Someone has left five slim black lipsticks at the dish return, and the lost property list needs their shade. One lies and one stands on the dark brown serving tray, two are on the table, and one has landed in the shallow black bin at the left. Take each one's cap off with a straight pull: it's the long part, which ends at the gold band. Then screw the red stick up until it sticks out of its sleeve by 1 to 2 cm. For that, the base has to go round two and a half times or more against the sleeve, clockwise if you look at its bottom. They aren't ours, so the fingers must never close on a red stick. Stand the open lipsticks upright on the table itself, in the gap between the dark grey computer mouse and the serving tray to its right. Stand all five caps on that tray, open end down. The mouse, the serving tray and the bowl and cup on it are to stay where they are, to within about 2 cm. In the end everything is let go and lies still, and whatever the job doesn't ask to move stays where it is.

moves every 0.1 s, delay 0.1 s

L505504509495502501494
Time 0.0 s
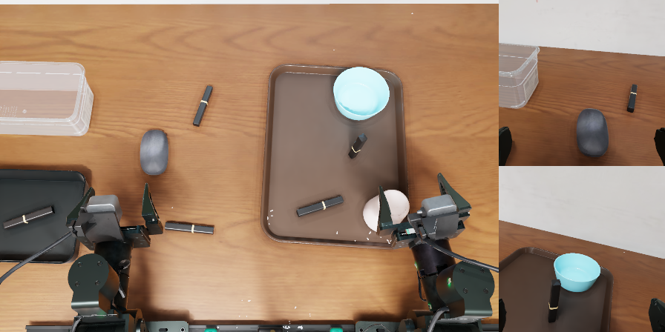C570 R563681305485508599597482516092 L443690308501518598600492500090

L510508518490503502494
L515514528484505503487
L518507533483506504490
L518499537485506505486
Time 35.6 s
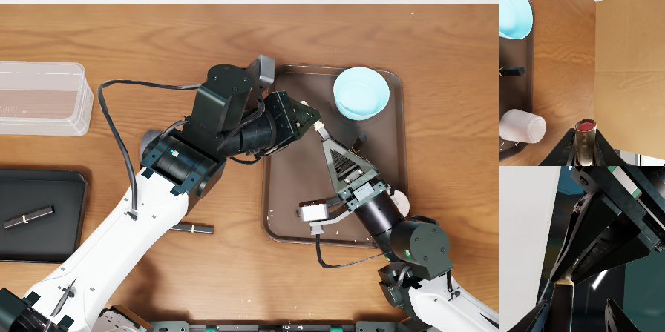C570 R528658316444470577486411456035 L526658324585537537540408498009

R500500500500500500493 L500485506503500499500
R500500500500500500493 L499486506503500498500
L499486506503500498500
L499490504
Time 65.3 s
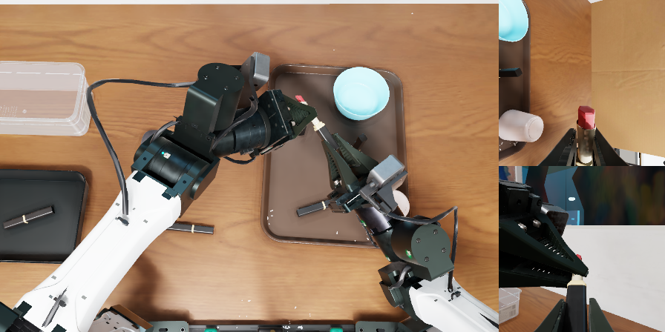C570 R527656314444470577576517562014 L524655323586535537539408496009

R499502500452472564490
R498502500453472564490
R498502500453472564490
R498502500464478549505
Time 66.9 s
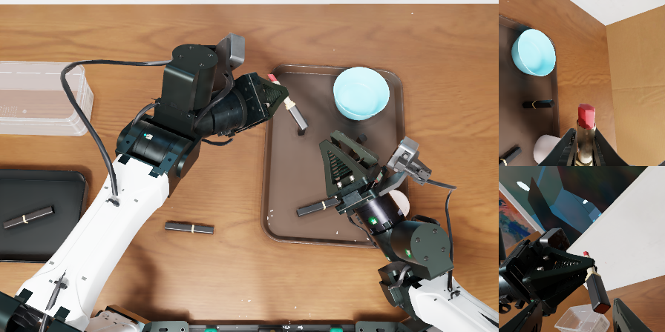C570 R527656314443470577562546564045 L511664335577542549555419483009

R499501500544525440500 L470532508522496522500
R500501500544526440500 L469529509522496522500
R499501500544526440500 L468530509522495523500
R505507502527518456500 L469532509521495523500
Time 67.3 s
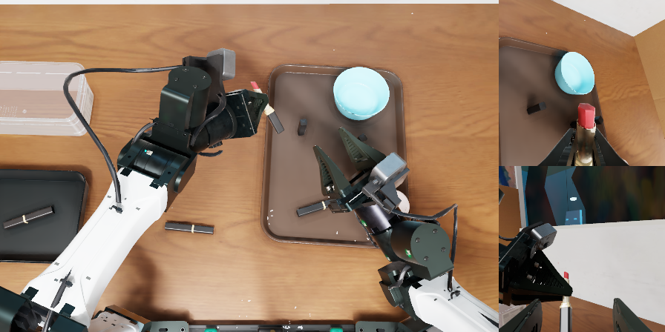C570 R526658314443472577582479553045 L504674339566543562570436470009

R510514505510512471500 L468533508520495524500
R518520507495508484500 L467533508520494524500
R524523508488506491500 L468533508520494524500
R527524508484505495500 L468535507519494524500
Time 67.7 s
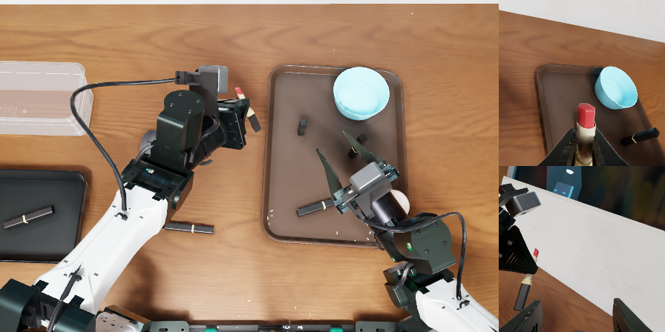C570 R532668317447491584581466548045 L495681343554538575582458462009

R526524508482504497500 L467538508517494525500
R525521509481503499500 L468545507514494525500
R524516511481503501500 L469548506513494525500
R523513511482502501496 L474551503509495521500
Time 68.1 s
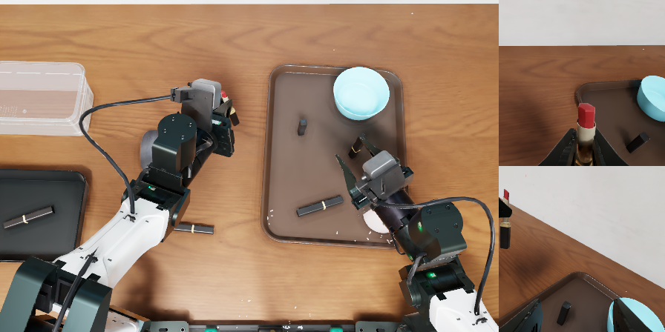C570 R541679319452515586583476550045 L488689347544530585590480461009

R522514511482502501500 L479554501505496518500
R522517512481502500500 L485556498501497514500
R520518512482502499500 L489553496498498510500
R514509510489500499500 L492541494497499508500
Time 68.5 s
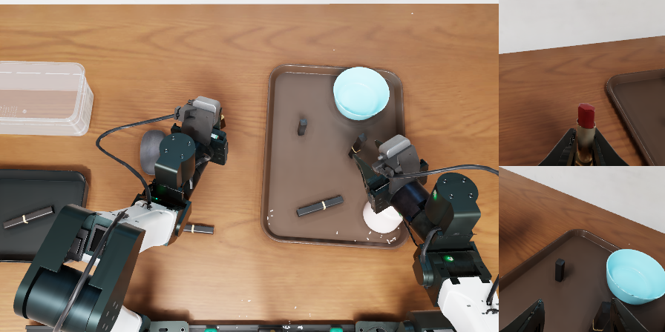C570 R550688321457538582586490550042 L484703349538528588593493463009

R512506509492500498500 L493532494496500506500
R512506508492500498500 L494524495498500504500
R512507509492500498500 L495523495498500504500
R511505509494500498500 L495523494497500504500
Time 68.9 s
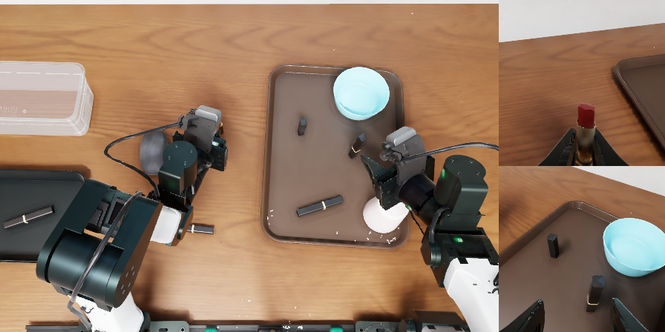C570 R554692323459549577587497549042 L483709349537528589593495463009

R507502507497499498500 L496520494497500504500
R506501506497499498500 L496516494497500503500
R506500506497499498500 L496515494497500503500
R507500507497499498500 L496514494497500503500
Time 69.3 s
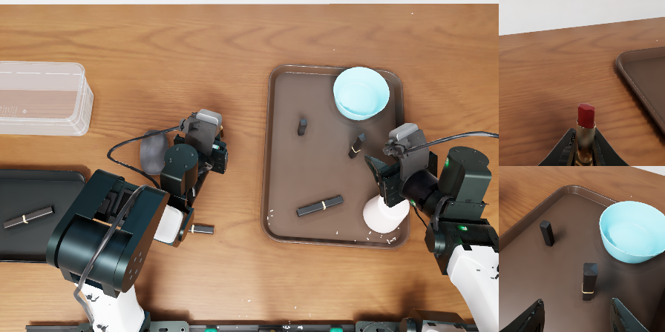C570 R556695323460555573587499549042 L483711349537529588593495463009

R507501507498500498500 L496515494497500503500
R507501507497500498500 L496515494498500503500
R506501506 L496514494498500503500
R505498507 L496514494497500503500
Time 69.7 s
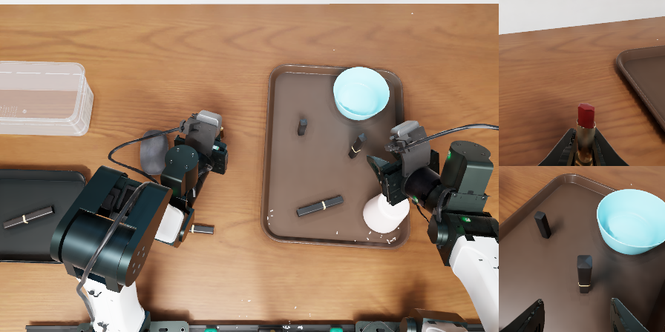C570 R557696324460559571588501548042 L483713349537529588593495463009

R504496506 L496512494497500503500
R503496505 L496510494497500503500
R503495505 L496510494497500503500
R503496505 L496510494498500503500
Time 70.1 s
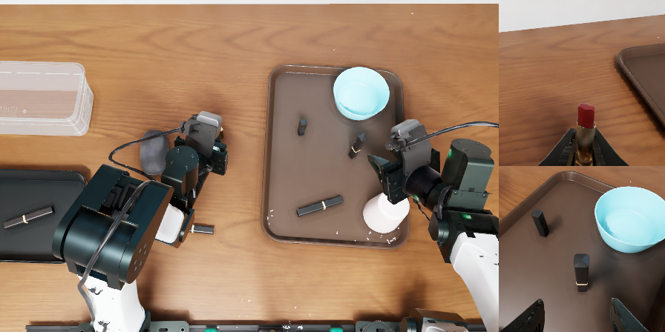C570 R558696324461559571588501548042 L483713349536530588593495463009

R502497504 L496508495498500503500
R501499502 L497506497
L498502499
hold
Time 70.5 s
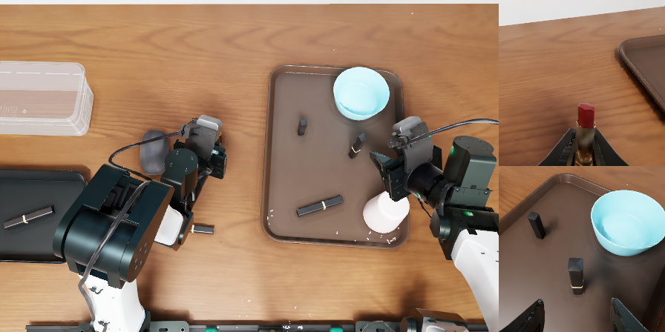C570 R558696325461559571587499548042 L482715347536532588593497463009

hold
hold
hold
R497505504
R495510509
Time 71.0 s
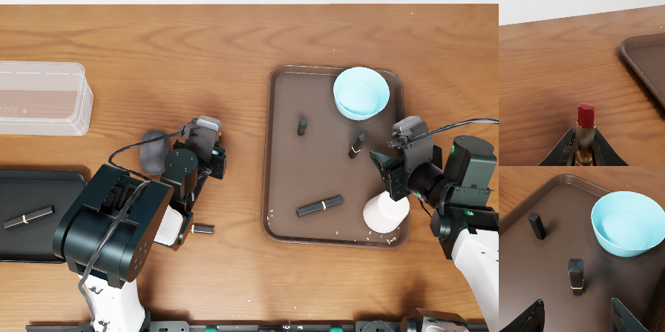C570 R558696326461559571587500549042 L482715347536532588593497463009

R490518516
R487525520
R487529519497501500500
R489529517496502500500
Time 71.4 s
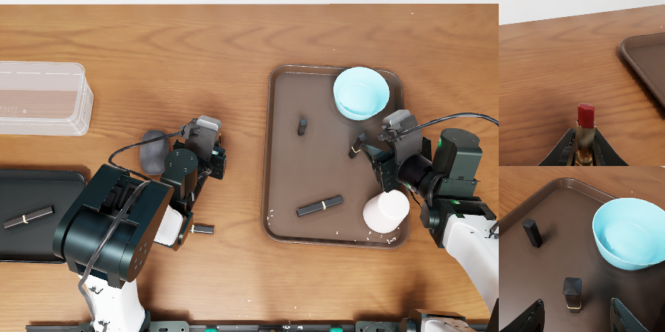C570 R555703332459558570586499551042 L482715347536532588593497463009

R492520514498503500500
R495512512499503500500
R498506507500503500500
R499502504500503500500
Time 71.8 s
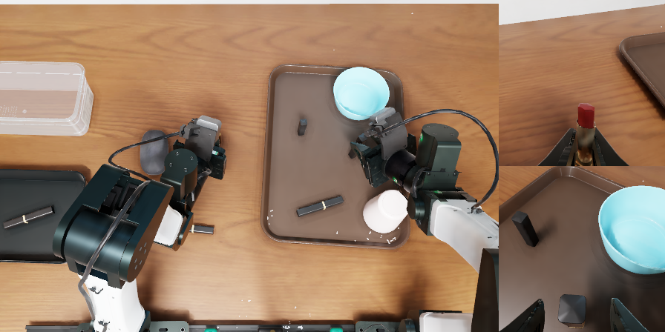C570 R552708336458559569586500551042 L482715347536532588593497463009

R499501502500503500489 L500500500500500500528
R499501501500503500489 L500500500500500500528
R500501501500503500494 L500500500500500500516
hold
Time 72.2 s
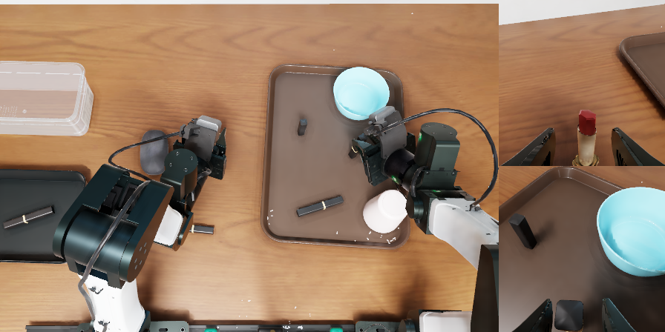C570 R552708337459558570586500550031 L482715347536532588593497463036

R500502500
R500502499
R500502499499501500470
R500502499499500500470
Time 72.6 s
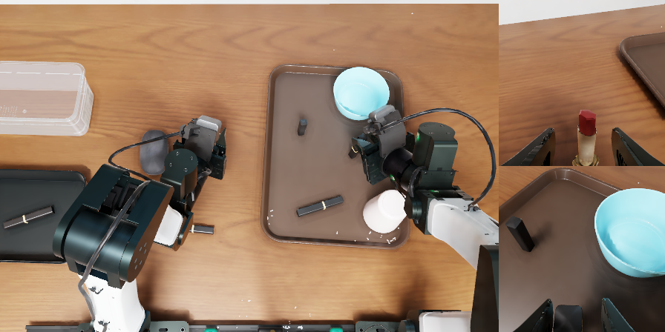C570 R552708337460558571587500549014 L482715347536532588593497463036

R500502498499500500487
R499502498499499500487
R499502498499499500487
R499492498 L498496494
R498482498 L496493487
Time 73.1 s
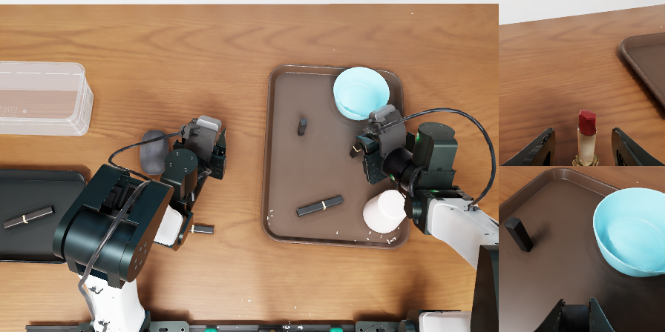C570 R552708337461559571587500549014 L482716347536533587593497463036

R493468499497500503490 L496480479502502497500
R488455502497500506490 L498465477506504493500
R481444507496501511490 L504452477508508487511
R476441509494502515490 L511446478509511483511
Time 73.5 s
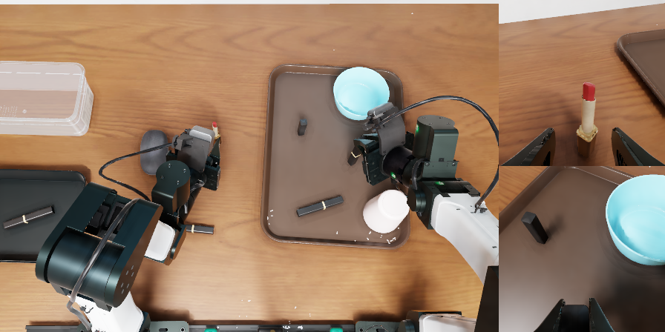C570 R550701334459566563587509548014 L479710339537530588593496462041

R470444506491503519490 L517441478510515479513
R467445504489503521490 L520441477509517478508
R466445503487503522490 L521442476508519477512
R465445502487503523490 L522439475509519476508
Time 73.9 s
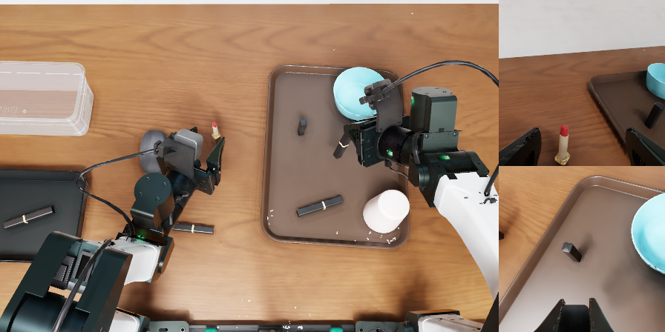C570 R541688335450568554586531541014 L483691334551510585585483451058

R464448502485503523490 L522441473508520477508
R464454500483502523490 L521441473508520477505
R464455500482502523490 L520441473508520477500
R464454499482502523490 L519443473507519478500
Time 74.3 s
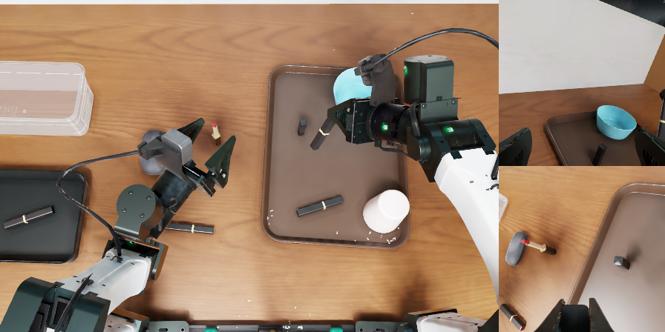C570 R531674336439566544579553530014 L488672327564487576571473435066

R464453498482502523490 L517451476505517481500
R464454498481502523490 L515455479505515483500
R465455497481502523490 L513468485504512488500
R466456496480502523490 L511477490503510493500
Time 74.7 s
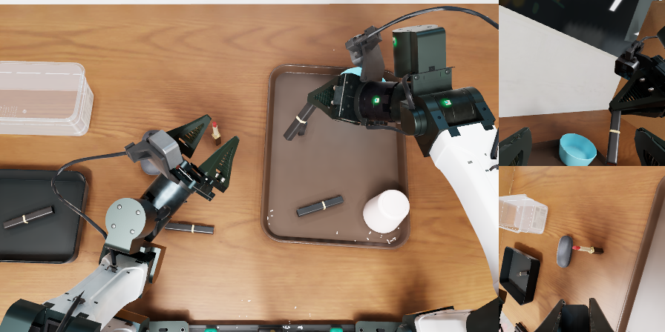C570 R520659337427559534566574513014 L491661322568473568558464427066

R475467496485501517490 L510483493502507496500
R475468494485501517490 L509484494503506497500
R474469493486500516490 L508483495504505497500
R478473493488500513490 L508484495504505498500
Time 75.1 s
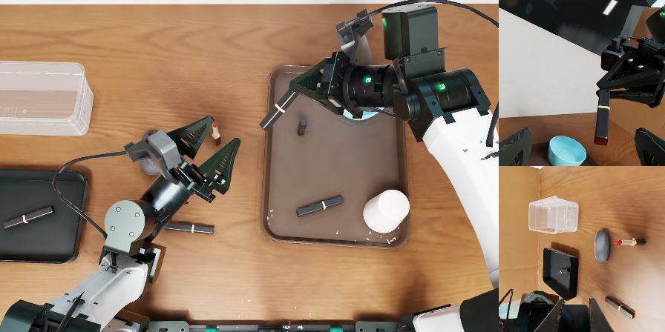C570 R512652337419552528554584499014 L492660322570472566556463426066

R479480490492499511490 L507486496504504498500
R480487488494499508490 L504490496503503499500
R480490486495499507490 L502495498
R486494486495499505490 L501498499
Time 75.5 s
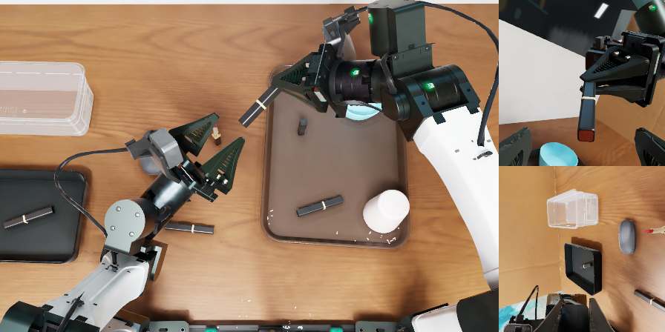C570 R506649335416548525549587495014 L493657321571470563553464423066

R491496487497500504490
R493495487499500503490
R494494486
R496492487
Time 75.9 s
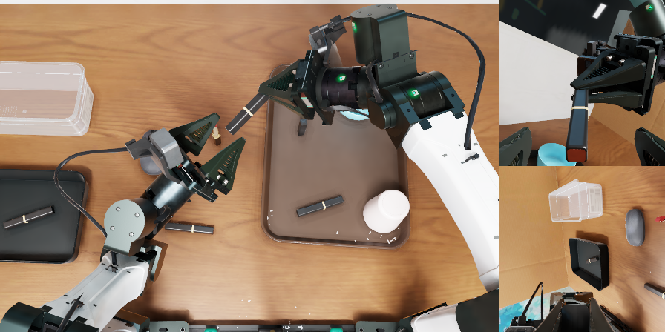C570 R503651333415548522547588490014 L493657321572469563553464423066

R497491489503500502490
R497492489503500501490
R498493490
R500492492503500501490 L500500501500500500485
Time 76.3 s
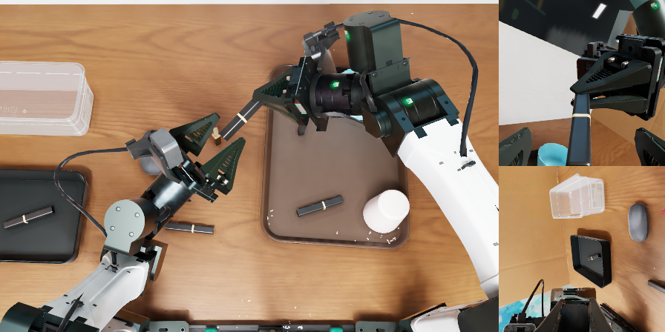C570 R501651331415548522547588490014 L493657321572469563553465423066

R502491494503501501490 L500500501500500500485
R502491495503501501490 L500500501500500500492
R502490495504500501490 L499501500
R502490494504500501490
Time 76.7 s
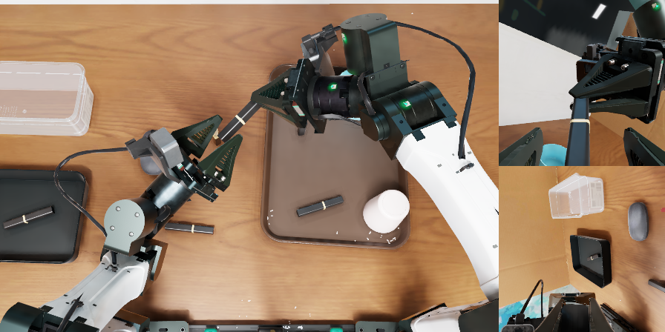C570 R501651331415548523547588490014 L493656321572469563553465423051

R502491495503500501490
R501495497 L500501500499500500483
L500501500499499500483
R500503500 L499501500500499500492
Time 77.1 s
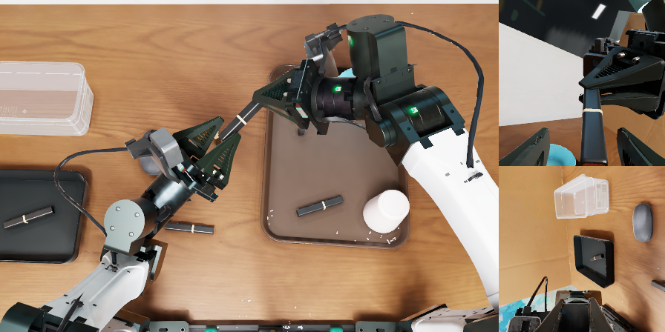C570 R501649329415546524546589492014 L493656321572469563553465423035

hold
hold
hold
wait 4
L500501500499500500466
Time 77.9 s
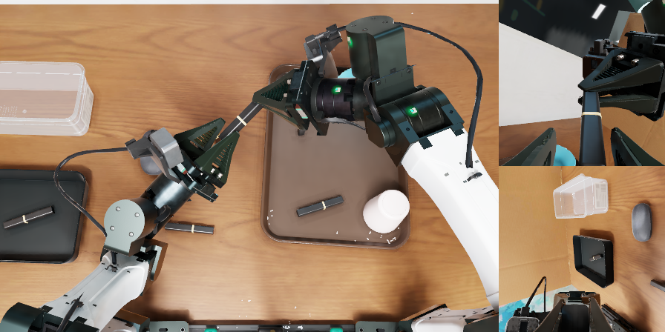C570 R501649329415546524546589492014 L493656321572469563553465423035

L500501500499500500466
L499502501499499500487
L498502502499499500487
L498502502499499500487
R503498503 L498502502
R506497506 L498502502
R513493512 L498502502
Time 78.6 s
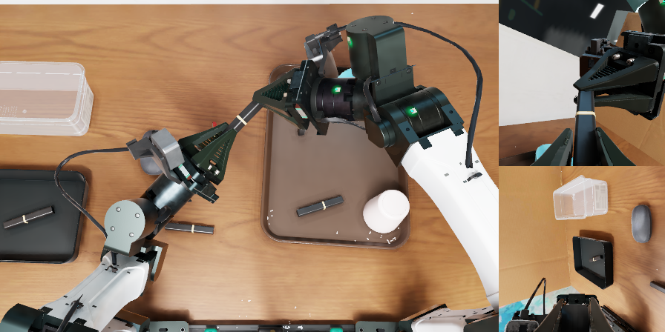C570 R502649329415547524546588492014 L494656320573469562551465422014

R519489518 L498501502
R526485528 L497501503
R533481535505500501490 L496501503
R528487530507496500490 L497501502
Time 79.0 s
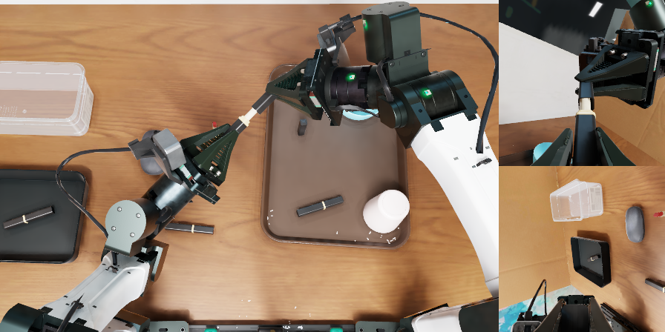C570 R509647336416548525547588489014 L494656320573469561551465422014

R523495523509493499490 L498501502
R518508517515490496490
R516518512519488494490 L503501498
R514527507522486492490 L503501497
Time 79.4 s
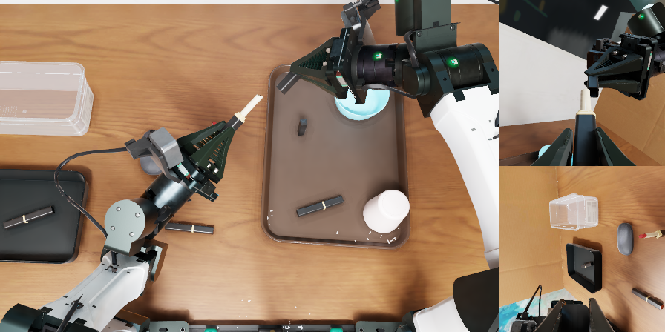C570 R516647340416548525550586502014 L493656321571469564553464423014

R513537504522486490490 L503501498
R514540503522486489490 L503501498
R515537502523486489490 L502501498
R516535503525486489490 L502501498
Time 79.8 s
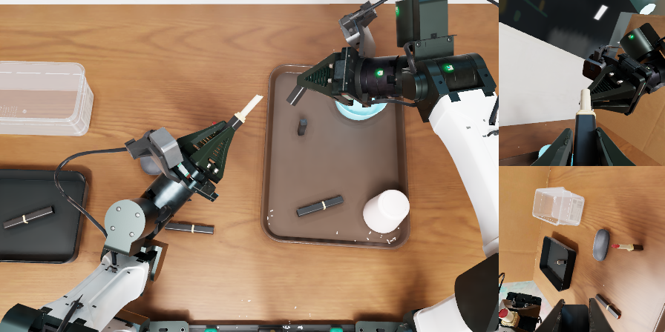C570 R520659340417551523556579525014 L493656321571469564553464423014

R517535502526486488490 L502501498
R517534502526487488490 L502501499
R518533502526487487490
R518531501526488487490
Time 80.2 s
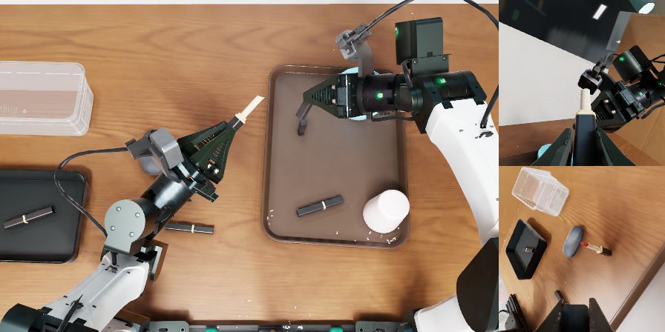C570 R524671339420554524558564550014 L493656321571469563553464423014

R518531501526487487490
R518531500526487487490
R518530501526487488490
R518531501526488488490
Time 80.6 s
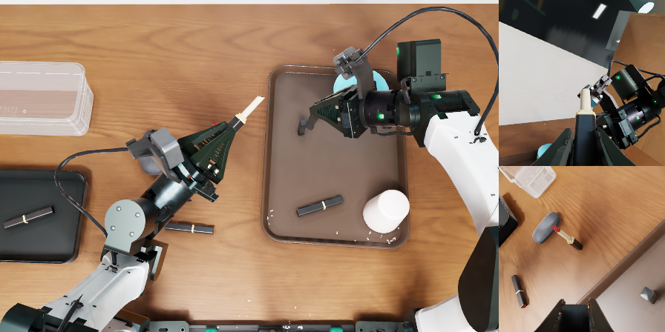C570 R528682339422556528556542571014 L493657321571469563553464423014

R518532500525488487490
R518533499523488487490
R518533500523488487490
R516537501519490489490
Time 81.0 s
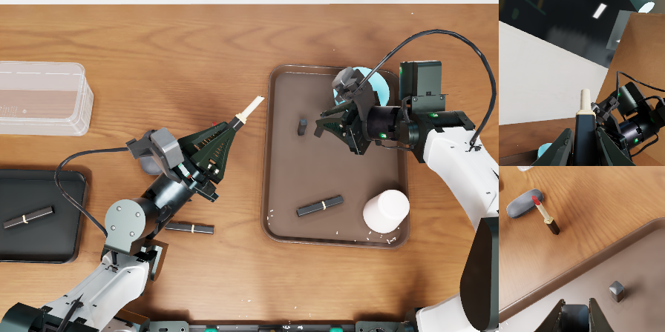C570 R532692338425557533549516586014 L493657321571469563553464423014

R513542501515491491490
R510547500507495494490
R508547498502497496490
R506540498499499497490
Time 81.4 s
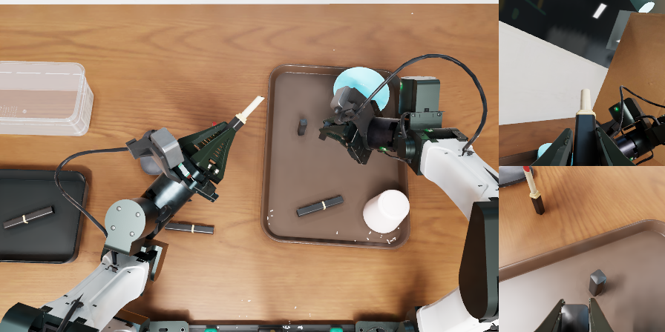C570 R534703338426556536543499590014 L493657321571469563553464423014

R506533499
R505529499497501499490
R505527499496501499490
R505524499496501500490
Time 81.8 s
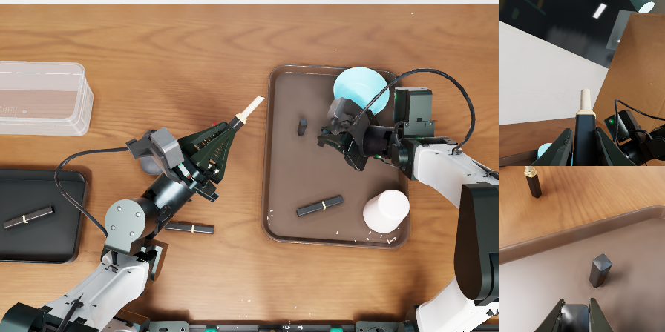C570 R534710338426557536542498591014 L493657321571469563553464423014

R505521499497501500490
R505520498497501500490
R505521498496501500490
R505521498496501500490
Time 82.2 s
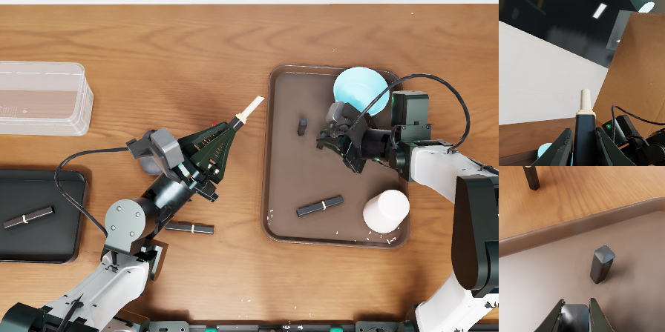C570 R534713338426557536542498591014 L493657321571470563553464423014

R505519498496501500490
R505515498497501500490
R505513498497501500490
R505512498497501500490
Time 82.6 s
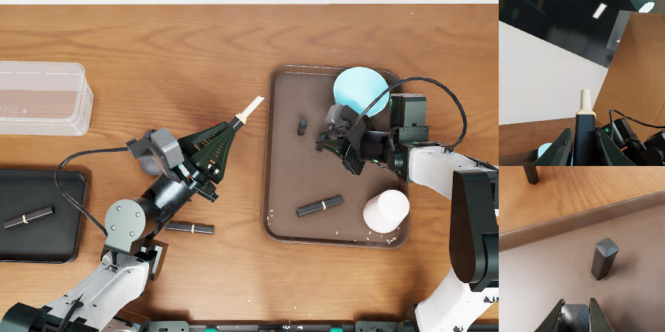C570 R535715338426557535542498591014 L493657321571470563553464423014

R505512498497501500490
R505512498497501500490
R504509498497501500490
R501505499
